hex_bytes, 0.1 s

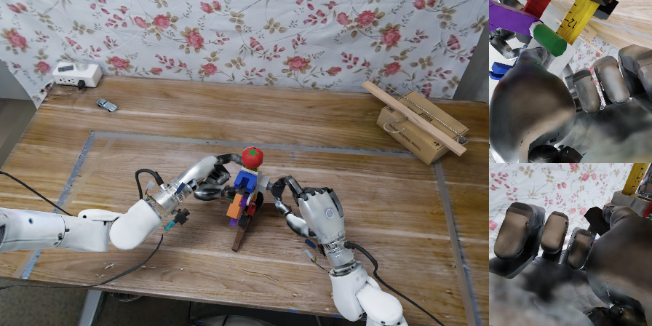R 71 724 468, -82 9 56, -24 84 -49, 11, tips 34 -148 240, 32 -169 241, 29 -143 144, 51 -138 138, 63 -148 117. L 8 722 492, 96 26 -11, 12 -2 99, 27, tips -43 151 229, -42 189 229, -14 157 133, 6 159 130, 23 168 117. Camera 891, 0 80 60, 100 0 0

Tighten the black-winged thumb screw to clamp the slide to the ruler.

80E7F58097A0824919FFF80080080080080080080080080080080080080080080080D8097F1800800800FFF800800800800800800800800800800800800800800800
